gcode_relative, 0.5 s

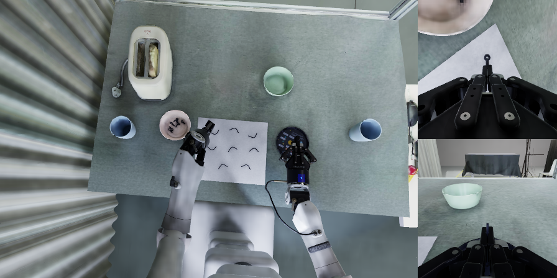R 467 -178 60, 99 -2 -17, -2 -100 0, 4. L 477 148 40, 38 -22 -90, 75 -49 43, 3. Camera 298 130 1049, 15 1 -99, 6 -100 0

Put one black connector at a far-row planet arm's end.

T1 G91 G1 X0.0 Y0.0 Z0.0 A0.0 B0.0 C0.0 S0.0
T2 G91 G1 X2.9 Y-2.4 Z-11.8 A-2.7 B0.0 C3.9 S0.1
